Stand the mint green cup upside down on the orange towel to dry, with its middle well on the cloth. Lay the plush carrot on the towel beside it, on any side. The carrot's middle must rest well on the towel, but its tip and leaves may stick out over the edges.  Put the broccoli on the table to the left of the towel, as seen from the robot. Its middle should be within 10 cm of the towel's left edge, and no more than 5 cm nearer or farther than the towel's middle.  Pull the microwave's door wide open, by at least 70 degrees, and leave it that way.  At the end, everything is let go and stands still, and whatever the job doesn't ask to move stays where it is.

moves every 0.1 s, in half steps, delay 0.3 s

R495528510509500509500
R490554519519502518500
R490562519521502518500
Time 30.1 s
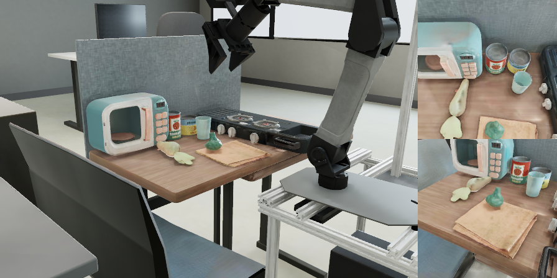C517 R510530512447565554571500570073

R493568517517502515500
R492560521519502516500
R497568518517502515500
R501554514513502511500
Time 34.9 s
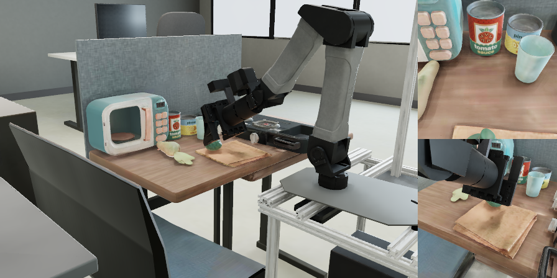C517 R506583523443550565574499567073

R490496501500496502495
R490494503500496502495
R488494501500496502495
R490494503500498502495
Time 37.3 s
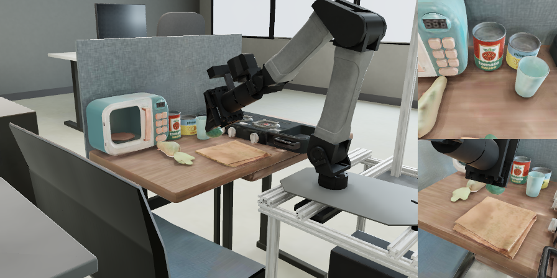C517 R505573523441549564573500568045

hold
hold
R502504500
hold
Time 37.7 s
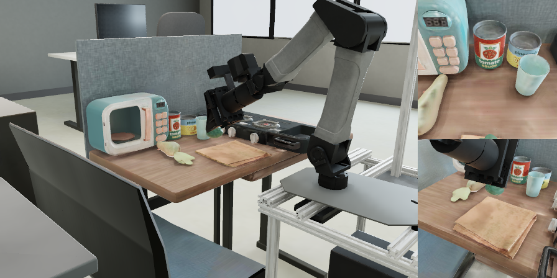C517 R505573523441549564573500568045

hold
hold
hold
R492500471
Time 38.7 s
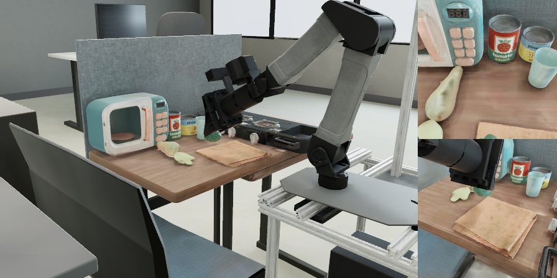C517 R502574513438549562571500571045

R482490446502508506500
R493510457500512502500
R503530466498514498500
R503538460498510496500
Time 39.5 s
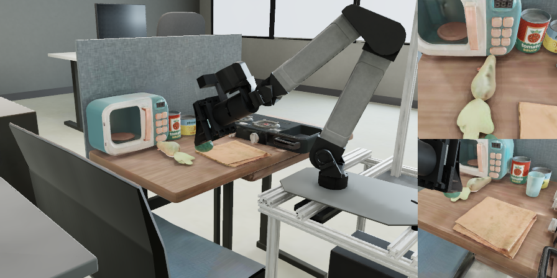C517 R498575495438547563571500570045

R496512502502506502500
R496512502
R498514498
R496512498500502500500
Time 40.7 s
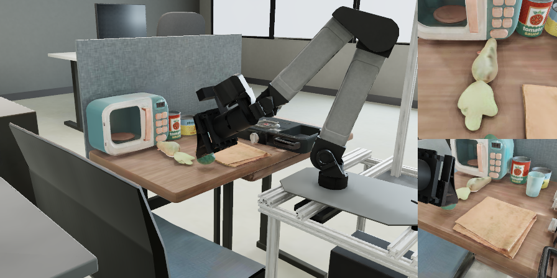C517 R499582492441550564573499569045

R494500500
R494500500
R494500498
R494500498
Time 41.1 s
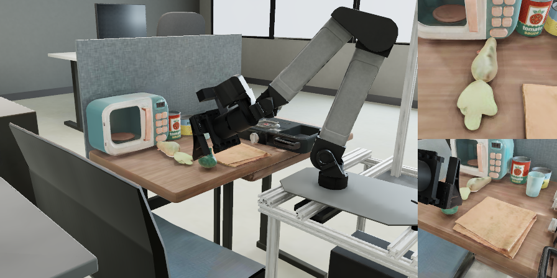C517 R499582493441549564573499568071

R494500500
R494498502
R496496502
R496494502
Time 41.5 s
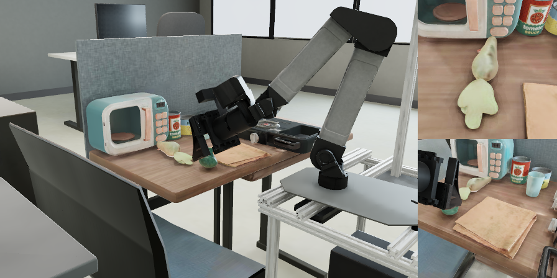C517 R499583492441550564573498568071

R496494500
R496496500
R498496500
R498496500
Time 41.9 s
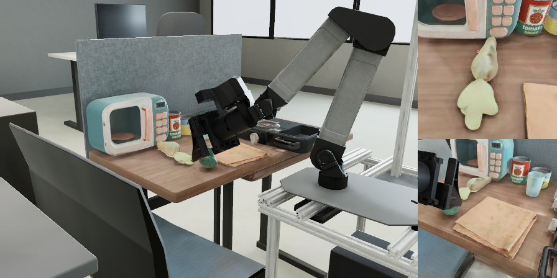C517 R498583492442549565574498568071

R498496500
R498496500
R498496500
R504446500503504508500
R510396501509508517500
R512388529513512519500
R514412555513514515500
R520462574510516503500
R523498562506512494500
R511496563508506497500
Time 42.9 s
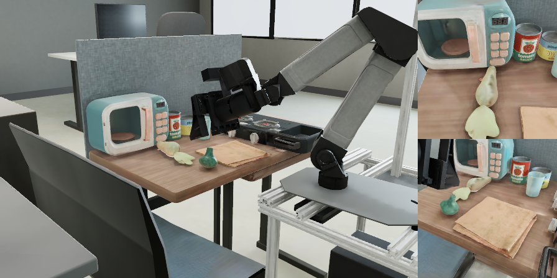C517 R497567494438537569575505566071

R500486572510504501500
R499480590514508505500
R496480572512504505500
R494482570514502505500
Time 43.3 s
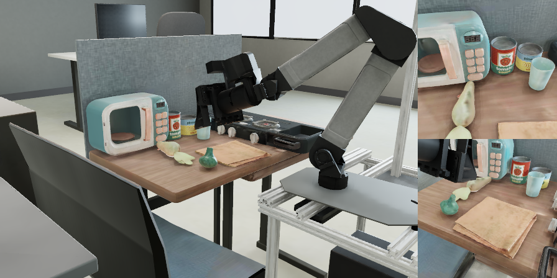C517 R501565504445535575581502558071

R494484576513504507500
R497488592515506507500
R496490570514504505500
R497490568513504507500
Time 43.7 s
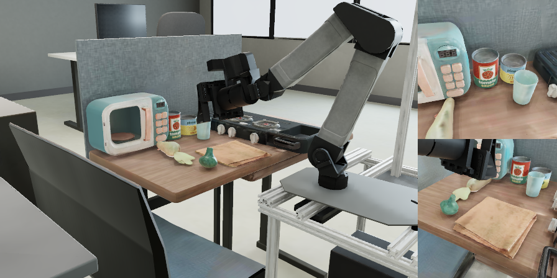C517 R502564516449531580585502553071

R494490574515504507500
R495496590515506507500
R500496572514506505500
R500508554510504503500
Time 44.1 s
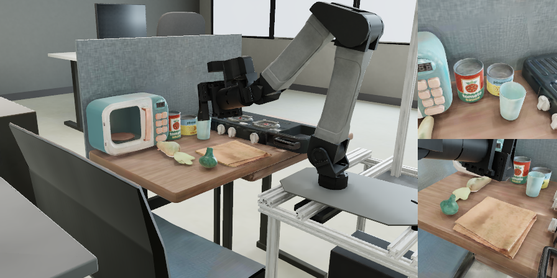C517 R502565527453527584587501549071

R497514538506502500500
R497524538
R503528534502504498500
R504526530
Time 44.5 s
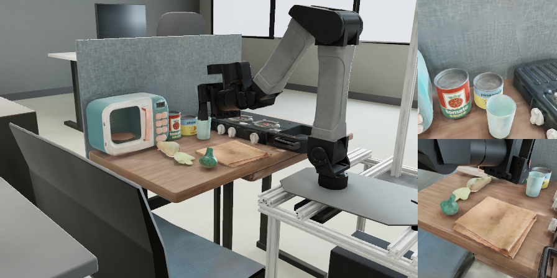C517 R502568537457523587590501544071

R502518526502502498500
R502512524
R504510522
R504510522502502496500
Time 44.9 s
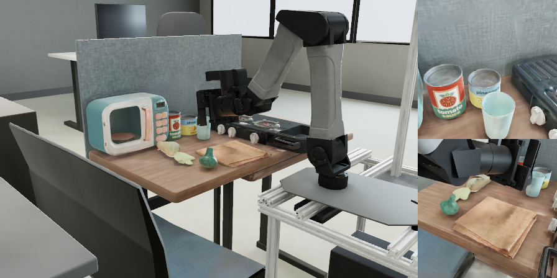C517 R502573541458523588590501543071

R506516521
R505518518
R507514515
R507510513
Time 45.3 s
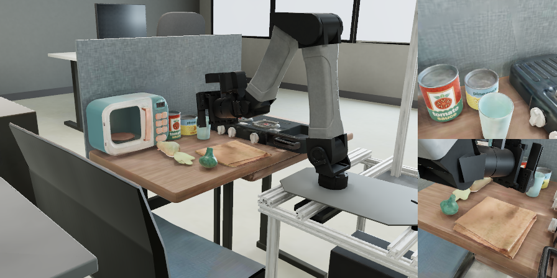C517 R502574543459523588591501542071

R507504511
R505504510
R505504508
R505506508
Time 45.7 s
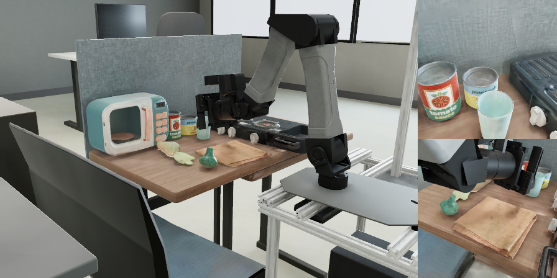C517 R502576544460523588591500541071

R506506506
R504504504
hold
hold
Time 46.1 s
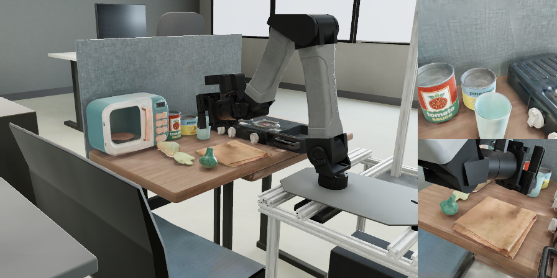C517 R502576545460523589591499541071

hold
hold
R492498527
R484494555
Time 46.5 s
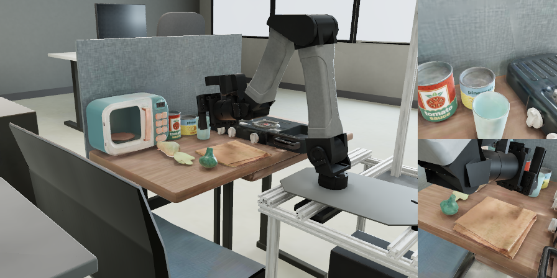C517 R503576546460523589591499541071

R476498576
R472508578498500500500
R478528550494500496500
R484544529493498493500
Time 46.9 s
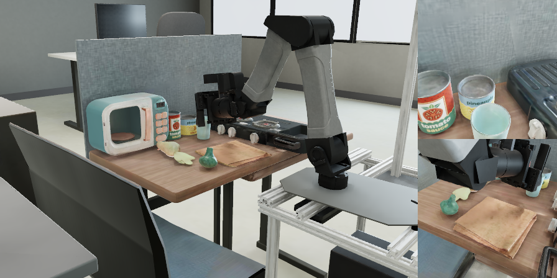C517 R500574552460520589591500541071

R496550506491498493500
R500546500491498493500
R504534498492500495491
R502522500494500496491
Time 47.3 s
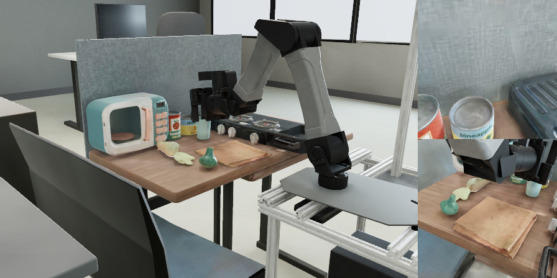C517 R496575562460519590591500541071

R502516500496500498460
R502514498496500498460
R502514496496500498460
R504514496496502498460
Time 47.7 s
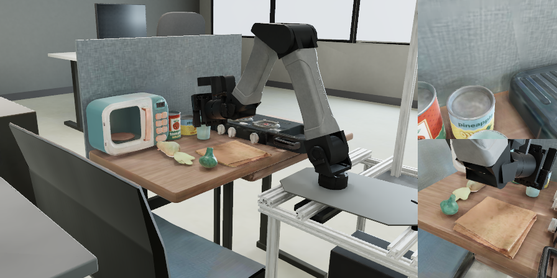C517 R496579562460521589591500541054

R504514498496502498460
R504514498496502498460
R502502496
R502488496
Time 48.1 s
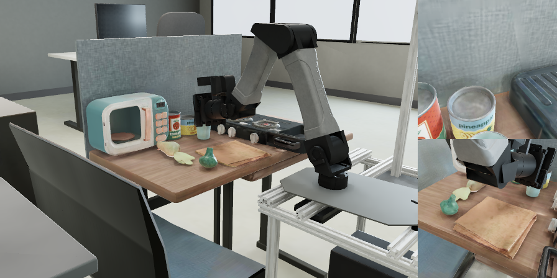C517 R496579562460521589591500541046

R502460496
R502432496
R504432494
R502438496
R502460498
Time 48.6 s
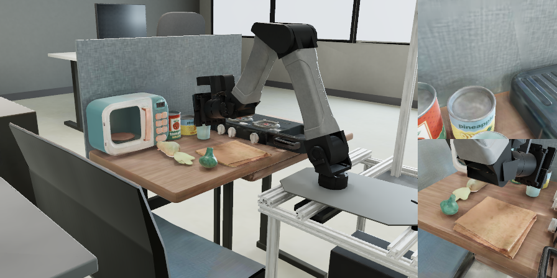C517 R496579562460523589591499541046

R502482496
R504486494
R502480496
R500476500
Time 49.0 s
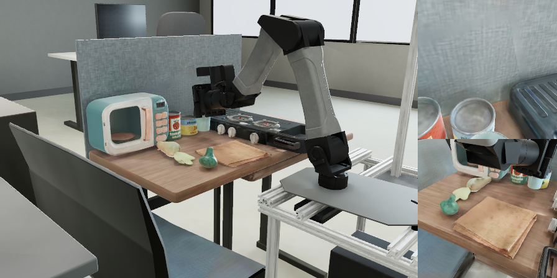C517 R496573562460523589591499541046

R500480500
R500490502
hold
hold
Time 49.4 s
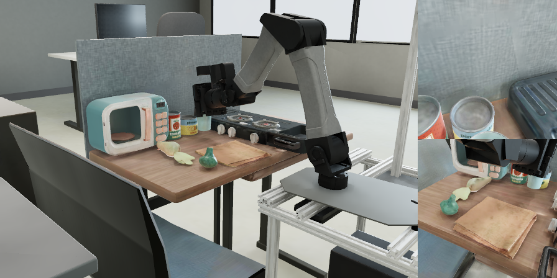C517 R496571561460524588591499541046

hold
R507502483487498491490
R515506465473496484490
R522506450462494477490
R523506444456492474490
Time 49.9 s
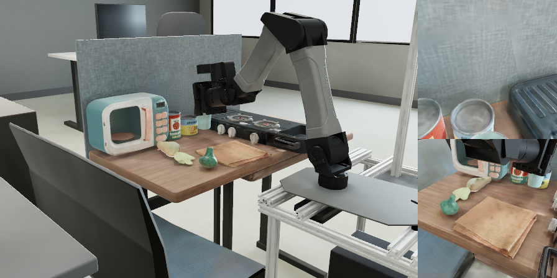C517 R497571561460524588591499541046

R523520436452490472490
R528540428446488470490
R533554418440488467490
R535554416439490465490
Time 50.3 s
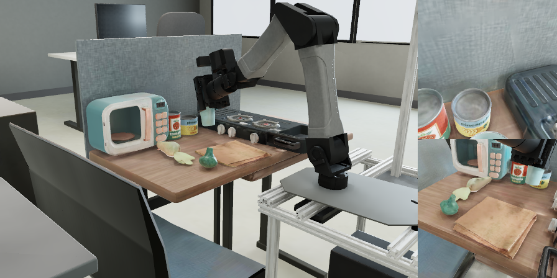C517 R499566557462538584591496542046

R537544415441490465490
R537536415442490467490
R537538413442490467490
R537542411440490467490
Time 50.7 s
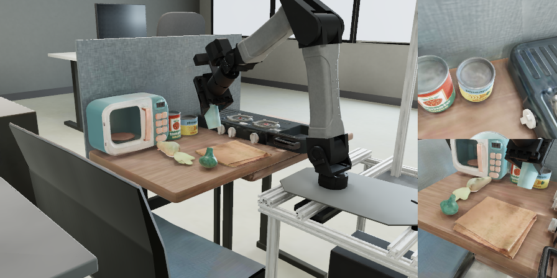C517 R503569549466561571588494547046

R537546411439490465490
R537554411437490465490
R539556409437490463490
R542552407437490463490
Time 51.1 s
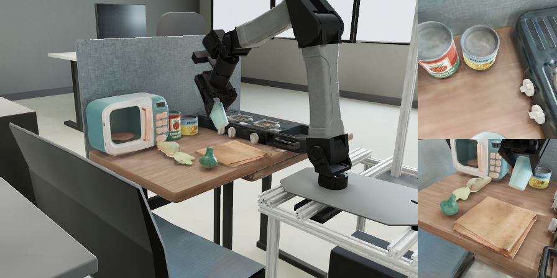C517 R507567541473578556586493551046

R542544407437488465490
R539538409439488465490
R537536411438488467490
R537536411441488465490
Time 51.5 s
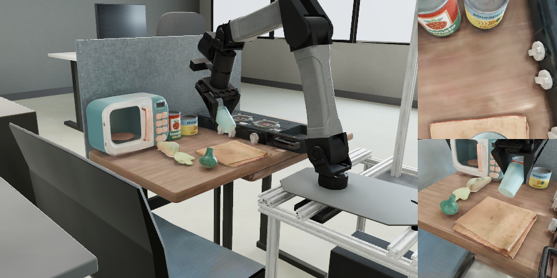C517 R511570532484593534584494555046

R531548418442488467490
R524558428446488472490
R514556445458490479490
R507550460471492488490
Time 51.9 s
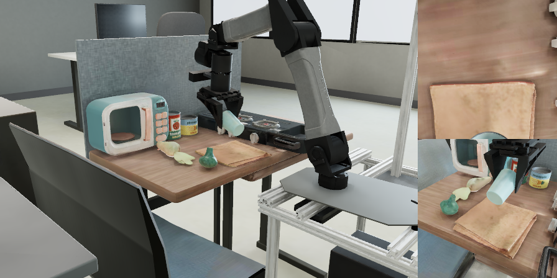C517 R516572523497599511581496558046

R502540472482494495490
R498536478488494497490
R500540478488496497490
R498538480488496497490
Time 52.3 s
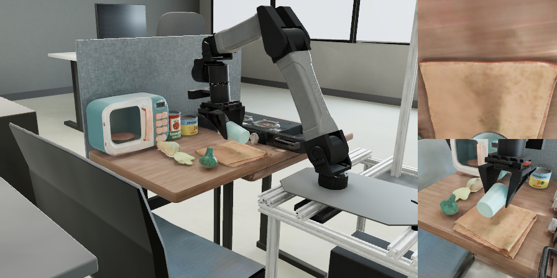C517 R519578517507600494579498561046

R497536484490496497490
R495534486490496497490
R495536486490496497490
R495534486490496497490
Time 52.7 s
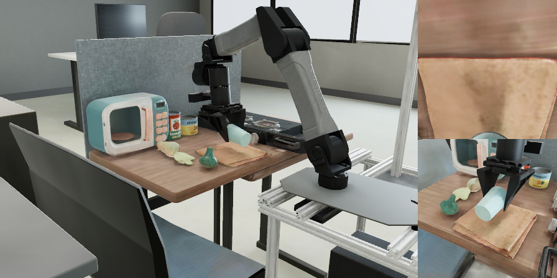C517 R520580515508599492579498561046

R497536486490496497529
R497536484490496497529
R491536491494496500528
R484536501498496504509
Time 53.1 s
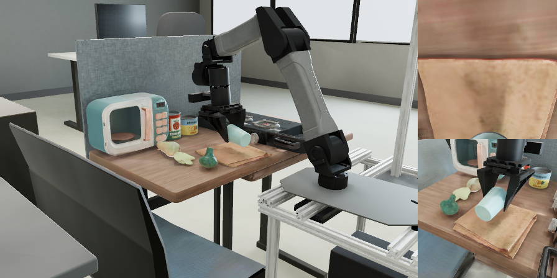C517 R520580516508599493579498561046

R475524510509496511500
R471514516517496519500
R475496510528496526500
R477472508537496533500
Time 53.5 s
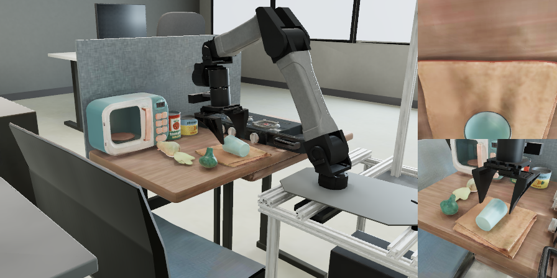C517 R519581516507600494579498561074

R479462508543496540500
R475464512547494542500
R475482514545494540500
R475496514543494538500
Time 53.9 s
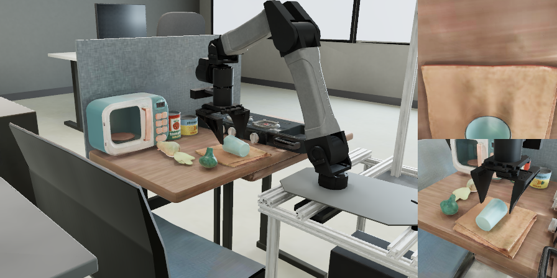C517 R519579517497600506579498561074

R473500514543494538500
R473498514545494540500
R473492516547494540500
R473488516549494542500
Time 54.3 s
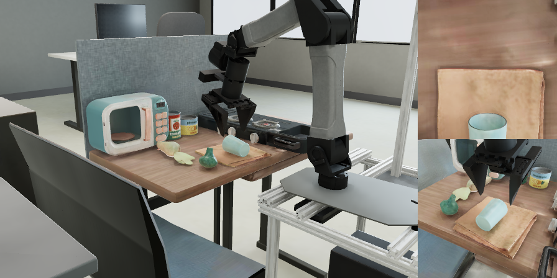C517 R519575516480594529579498561074

R473486516549494542500
R473486514549494540500
R475484514549494540500
R475482514549494540500
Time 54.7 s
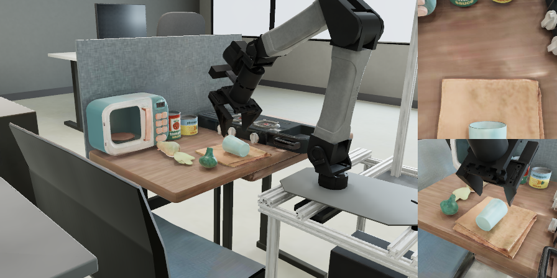C517 R520574516465581548579499561074

R477480510551494540500
R479478508551494540500
R481476507551494540500
R482474505553494542500
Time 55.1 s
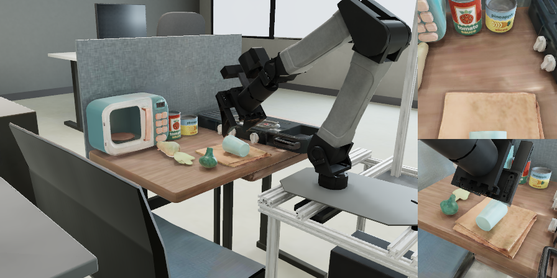C517 R520574516452561563580499561074

R484480505543494534500
R484482501532494525500
R484484503523494518500
R488492497517494513500
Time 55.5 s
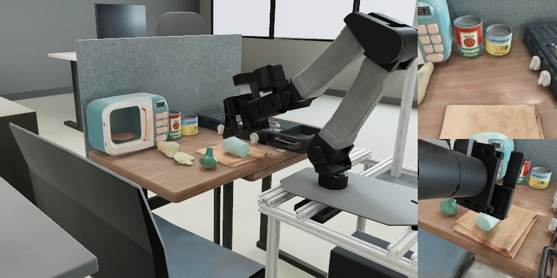C517 R520575515444538574580500561074

R493510491511494509500
R497522486508494505500
R497524486506494504500
R497516486506494502500
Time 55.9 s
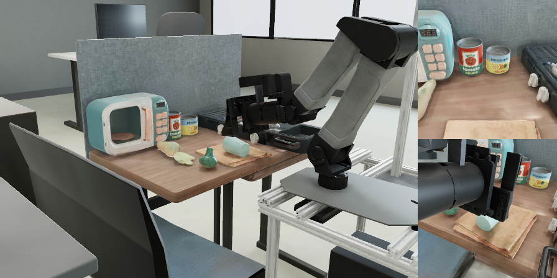C517 R519573516441524577580500561074

R495508488504494502500
R495504490504494502500
R495508490
R495512488
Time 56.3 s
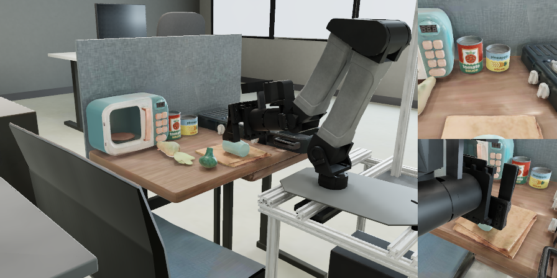C517 R520576516441521578580500561074

R497516488498494498500
R497518488498496496500
R497510492
R496504496
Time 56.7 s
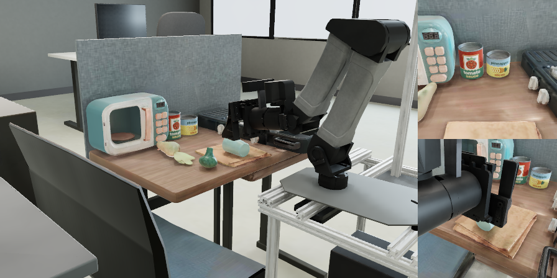C517 R519575516440518578579500561074

hold
hold
hold
hold
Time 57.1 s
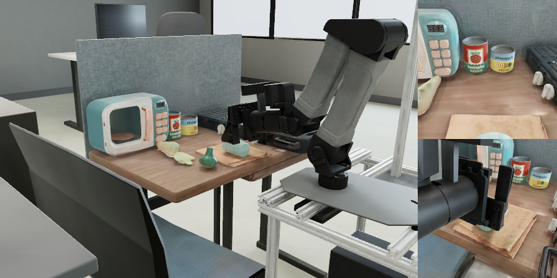C517 R519576514439520577578500563074

hold
R510502503
R515502507500502500500
R516506505
R514506503502504502500
R508514499500502502500
R508520499498502500500
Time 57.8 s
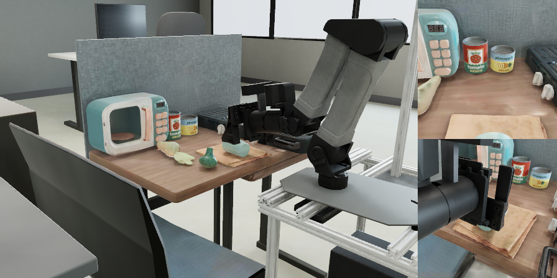C517 R519576514439520577578499563074

R506518500498502500488
R506512500498502500488
R506506502498502500460
R506504502498502500460
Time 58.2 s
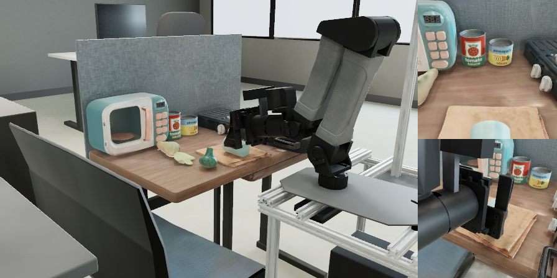C517 R521580514439522577578499562070

R504502502500502502460
R504504502500502502460
R506502502500502502460
R506502502498502500460
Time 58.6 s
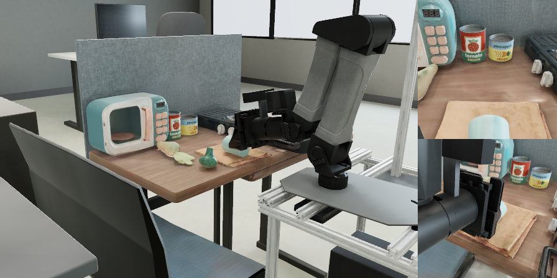C517 R521582513440523576578499562041

R506490502
R506476502
R504448502
R504426504
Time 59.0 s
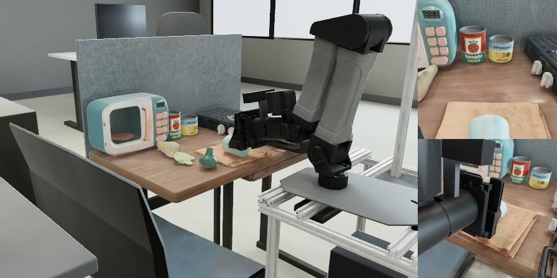C517 R521582513439522576578499562041

R504448506494502498490
R506488500489502493490
R510536495481502488490
R510542495483502489490
